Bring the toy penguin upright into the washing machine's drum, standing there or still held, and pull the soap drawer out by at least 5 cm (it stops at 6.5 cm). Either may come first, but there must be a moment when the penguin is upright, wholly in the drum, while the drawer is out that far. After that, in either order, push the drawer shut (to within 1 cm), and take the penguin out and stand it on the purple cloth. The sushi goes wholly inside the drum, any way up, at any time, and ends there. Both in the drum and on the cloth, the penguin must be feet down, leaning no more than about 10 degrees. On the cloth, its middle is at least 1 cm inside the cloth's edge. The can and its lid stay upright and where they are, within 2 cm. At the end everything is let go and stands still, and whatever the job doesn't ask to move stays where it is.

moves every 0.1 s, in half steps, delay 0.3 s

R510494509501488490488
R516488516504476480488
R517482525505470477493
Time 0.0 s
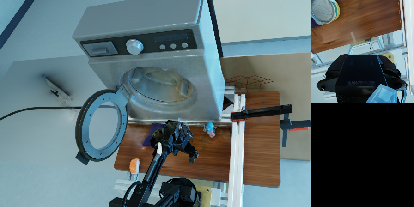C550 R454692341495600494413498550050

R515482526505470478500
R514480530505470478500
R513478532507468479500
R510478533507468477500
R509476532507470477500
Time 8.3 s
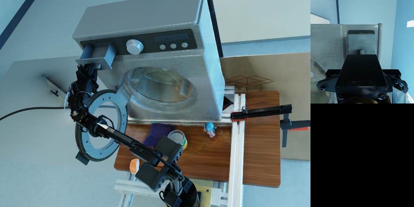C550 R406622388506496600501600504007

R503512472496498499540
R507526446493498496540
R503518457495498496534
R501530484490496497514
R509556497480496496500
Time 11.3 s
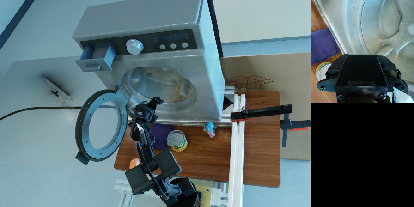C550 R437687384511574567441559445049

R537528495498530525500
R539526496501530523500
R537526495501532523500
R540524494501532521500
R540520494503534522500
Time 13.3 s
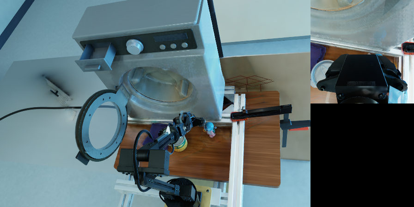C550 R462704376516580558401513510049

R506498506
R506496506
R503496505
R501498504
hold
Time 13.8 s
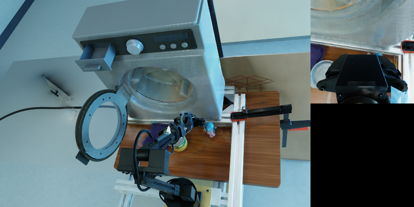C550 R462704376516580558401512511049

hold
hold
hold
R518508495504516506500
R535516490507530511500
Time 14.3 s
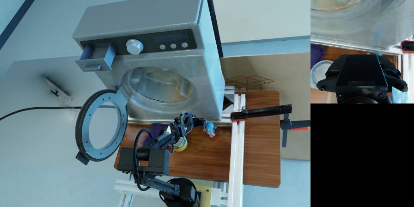C550 R462704376516580558401512511049

R541530490505534512500
R536538493501530511500
R527534494500522506500
R516530501499510504500
R507528504
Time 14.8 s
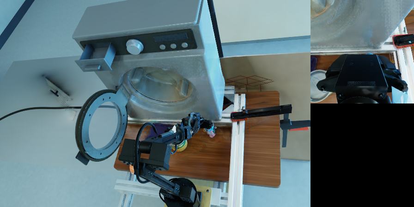C550 R470709377524577559406503534049

R504526508
R502518507
R503512509
R503510509
R503512509
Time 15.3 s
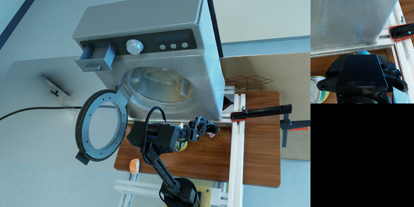C550 R472715377524579557407503536049

R504512508
R503510509
R502504507
R501500504
hold
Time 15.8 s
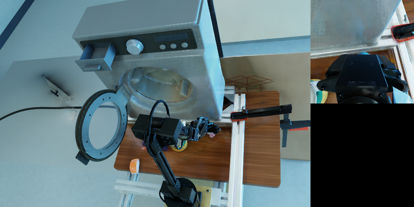C550 R473718378524579557407503536049

hold
hold
R501500503500500500460
R501498503503502499460
R499500502500500500465
R498500499500500500469
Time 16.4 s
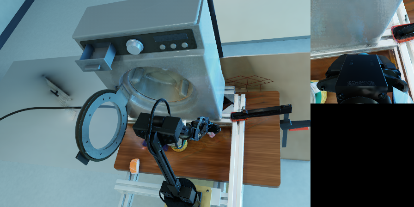C550 R473718379524579557407503536035

R500500500500500500469
R500500500500500500469
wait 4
R499468497
R497438495
R491414495503496499490
R482410492503492499490
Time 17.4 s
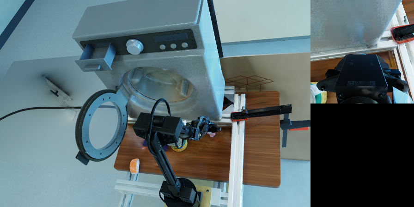C550 R473717378524580555407502537032

R456410505505480497490
R431418518505468497490
R424440526504468499490
R430458528504470499490
R439472525501472498490
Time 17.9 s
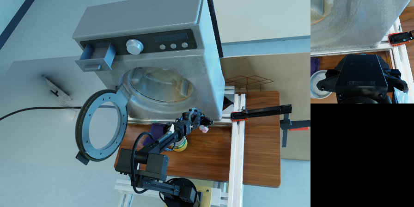C550 R463696378516580557403503523032

R445470533503476499490
R445470541502478501490
R445470547502478501490
R465484529500486500490
R479488539500492500490
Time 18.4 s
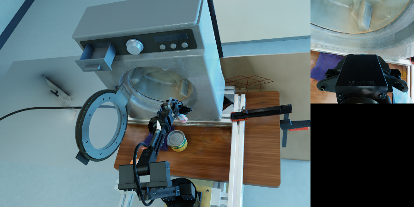C550 R449688386503579561400503502032

R483488558500494500490
R480486569502494501490
R487492565
R494500559503498499490
R499502550
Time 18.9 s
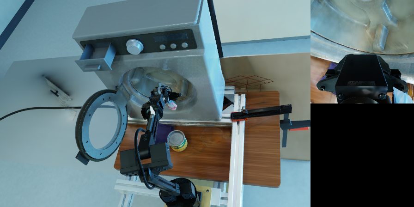C550 R444684398500578562400503496032

R499502529
R501500523500502500490
R502502526
R502502526
R501504521
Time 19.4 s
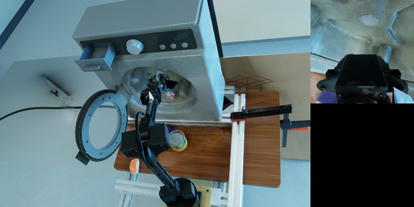C550 R443684409499578563400503496032

R501502517
R502502513
R499500515502500501490
R501502515
R502500513
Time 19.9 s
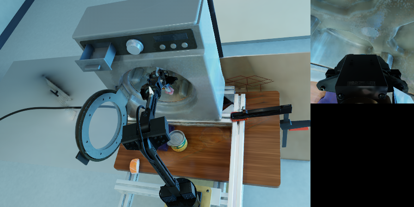C550 R443685413499578563400503496032

R501498509
R503498505
R503498503
hold
R501498503
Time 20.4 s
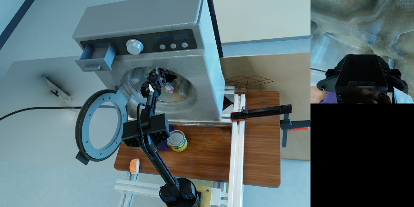C550 R442686415499578563400503495032

R503498503
hold
hold
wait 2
R483494475500496500490
R465492451500490500490
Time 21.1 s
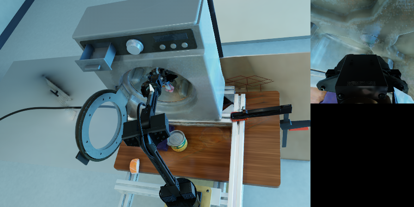C550 R443686415499578563400503496032

R460494435498486499490
R455492433500484500490
R471494455500490500490
R473502453500490500490
R467508441500486500490
R464510436498486499490
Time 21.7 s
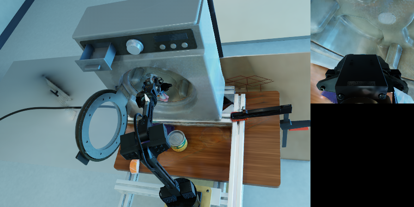C550 R436684403495578562401503487032

R464526448500486500490
R464546455500484500490
R466558455496484499490
R469564467498486499490
R472568476498488499490
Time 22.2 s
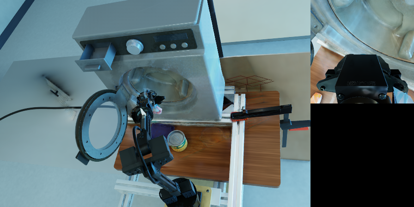C550 R427690390487578561403503475032

R476572476494490498490
R483548482496492499490
R488540486496494499490
R494540487
R495540488
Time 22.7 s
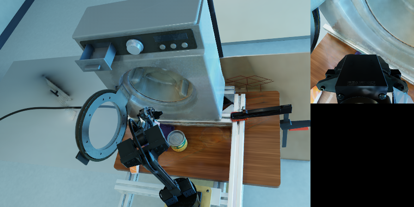C550 R422703387482578560406503467032

R497534489
R495526488
R495522488498496499490
R497518491
R497520489
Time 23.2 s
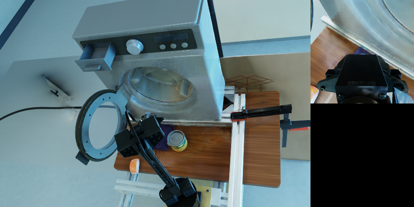C550 R421710386481578560406503467032

R499518489
R497520489
R498512493
R499508491
R498502493
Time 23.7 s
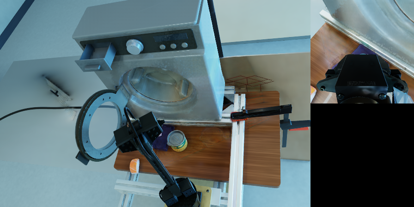C550 R420713386481578560406503466032

R499504491
R498504493
R497502495
R500504494
R499502496
R499502496
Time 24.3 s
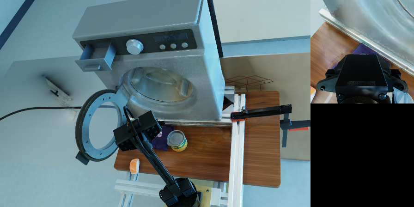C550 R420714385480578559406503466032

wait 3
R501502498500500500519
R501500498500500500519
R501500498498500499516
R501498504
R501498504
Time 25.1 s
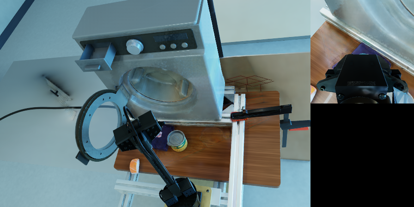C550 R420715384480578559406503465047

R501496504
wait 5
R503480490490498497500
R507462479480498491500
R503444472480500491500
R499442464478500495500
R478474459482506498500
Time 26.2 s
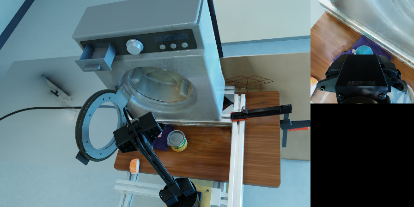C550 R422713380484585550407503464049

R455502456484512499500
R462510467488504498500
R464516467490506497500
R459524457489514496500
R469520467493504496500
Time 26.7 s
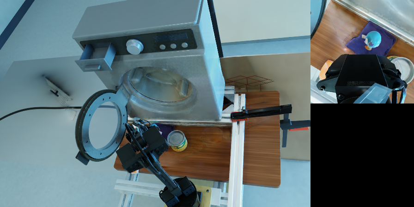C550 R416707370488593535405500469049

R474520464496506494500
R471522455496514494500
R474518462496504494500
R481516467499504496500
R483516467501510496500
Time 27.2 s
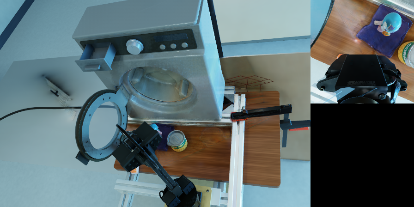C550 R408712362495595531401500484049

R484518465502504494500
R492514474
R492512480501502496500
R492510485503506499500
R492512485503504497500
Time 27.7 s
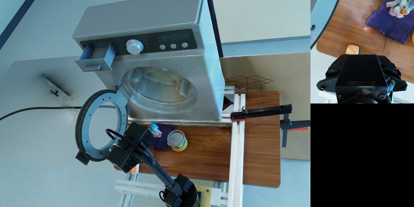C550 R403715355498595532401501490049

R494510487503504497500
R493510489503504499500
R490508491
R491506489503504499500
R494504492
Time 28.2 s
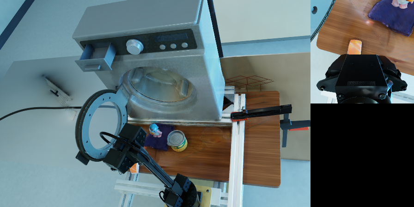C550 R401717352501594534400502496049

R495502496
hold
hold
R484514503506504502500
R475524507510510503500
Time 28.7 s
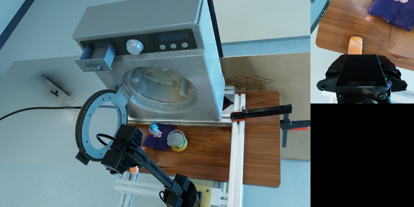C550 R401718350503594534400504498049

R473528504508508502500
R485518501
R492514504
R496514511
R496514511
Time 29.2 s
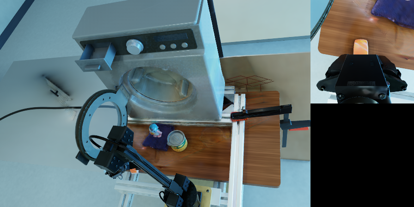C550 R397722352505592540400503505049

R497514510499502502500
R496512511
R497512510
R499512510
R498508508
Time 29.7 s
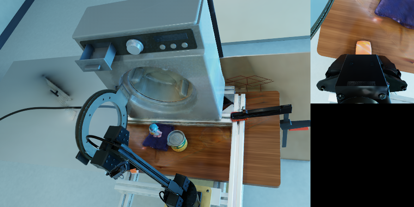C550 R396726353505591540400503504049

R499504504
hold
hold
hold
hold
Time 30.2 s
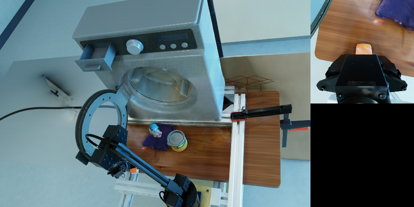C550 R396727355505592540400503504049

hold
hold
R498500499499500502460
R499500502499502502460
R502500501500502500465
R500500500500500500473
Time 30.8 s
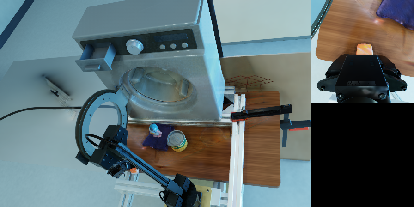C550 R396727355504592540400502505036

R500500500498500499473
R501500498498500499473
R500500500
hold
hold
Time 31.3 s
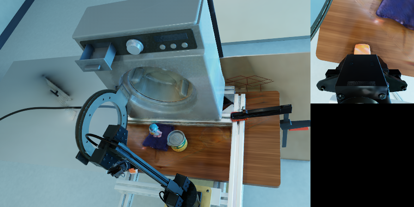C550 R396727355504592539400502505028

hold
R516478488500500506490
R533456475500498513490
R546442481505506518490
R549440493506516521490
R536448518508526520490
R520454536512532516490
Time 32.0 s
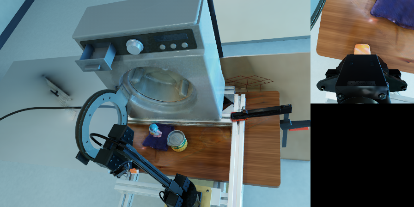C550 R400720352498592540400495506028

R517460545513536513490
R516460549513538513490
R518464550511538510490
R520466549510540509490
R524468543507540511490
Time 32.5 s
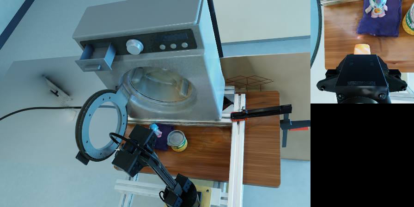C550 R407709361498587550408479533028

R529470539507538511490
R534472536508540509490
R536472533506540508490
R539472529506540508490
R541472528508540509490
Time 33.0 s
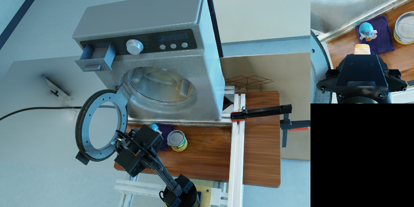C550 R414702372510584553426470561028

R542472526508538509490
R543472524508540509490
R542472526508540509490
R541470528508540509490
R544470533508540509490
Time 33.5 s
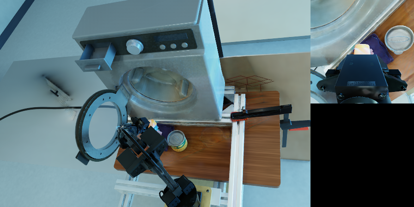C550 R423697379521583552450463578028

R545470538508540509490
R543476548506534506490
R538480558506528506490
R531488552503524505490
R522496555501514503490
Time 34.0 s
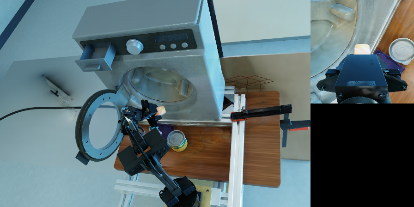C550 R435688390532581550483453587028

R515504564
R513508557
R513516550500502500490
R512520548
R512520542
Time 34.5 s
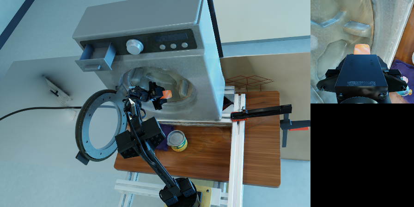C550 R440688404536581547492453588028

R507512525
R503516511500502500490
R500522506
R501524504
R503520503
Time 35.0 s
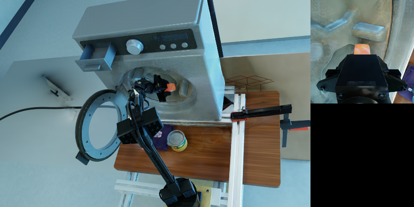C550 R442693412536581546493453588028

R503516503
R503516503
R502514501
R502514501
R503514499
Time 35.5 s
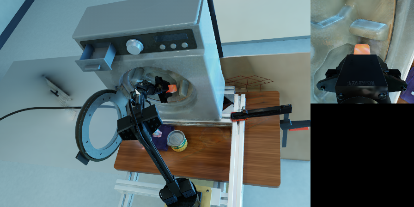C550 R442696413536581547493452588028

R501510498
R501506498
R501504498
hold
R501504496
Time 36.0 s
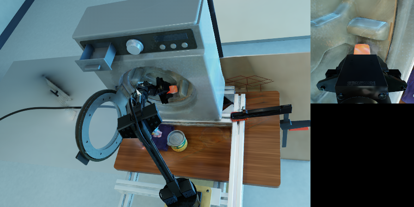C550 R442698414535581547493452587028

R501502496
R501502496
hold
hold
hold
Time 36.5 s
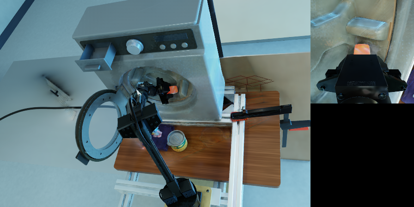C550 R442699414536581547493452588028

R500500500500500500514
R502502501500500500513
R500500500500500500511
hold
hold
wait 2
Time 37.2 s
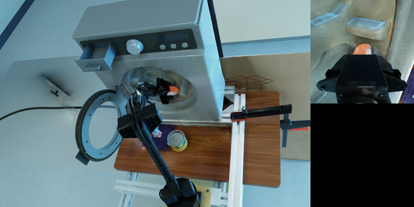C550 R442699414536581547493452588039

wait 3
R499474483
R500446466
R496432454503496503500
R488430454504492508500
R476434450503486511500
R468432450505480516500
R464428442508476521500
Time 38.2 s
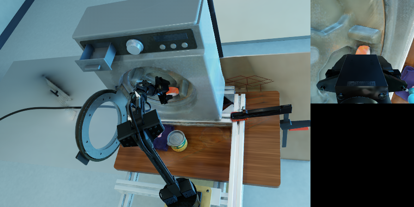C550 R443688406533581548494452587039

R461426437512472523500
R460428436513470523500
R461432437516470522500
R462434442519470521500
R460432447519468519500
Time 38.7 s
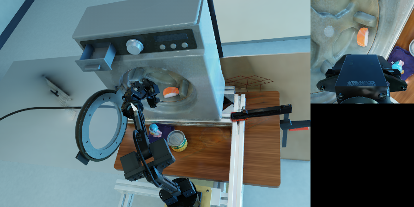C550 R433669390503581559484442580039

R458430453520468515500
R457430459522470516500
R451418469522470516500
R445406480525472514500
R440394497525476512500
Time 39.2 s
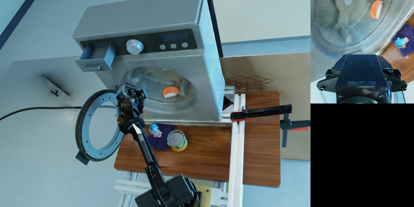C550 R424654379477570568475428565039

R439392507522478511500
R448402530518486510500
R457422547514494509500
R480456561508504502500
R499486567503510499500
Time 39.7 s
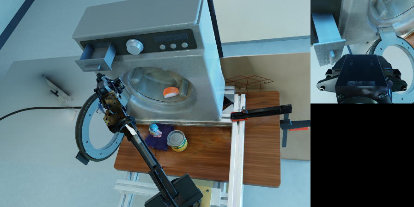C550 R411628379458551575475414544039

R509498562500512500500
R511500544500510500500
R509498539501508498500
R509498537500506500500
R508500534500506500500
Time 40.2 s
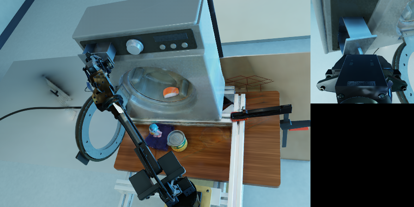C550 R408623392460549578478413544039

R510500528501506498500
R505500523
R506500519
R506500519500504500500
R506500519
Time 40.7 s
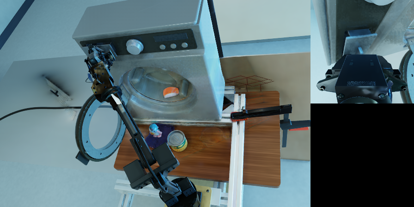C550 R410623398464549579479413545039

R505500518502504501500
R506500519
R506500514
R505500512
R506500513
